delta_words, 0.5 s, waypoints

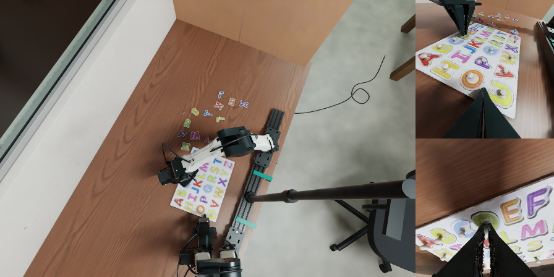R -88 1093 138, 4 100 1, 66 -4 75, 8. L -8 1097 -47, 1 47 88, 99 -13 6, 0. Camera 1115, 0 96 29, 100 0 0

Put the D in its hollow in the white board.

R left 10 down 2 near 1 tipleft 2 close 8 L right 3 down 18 near 11 tipnear 7 tipright 1
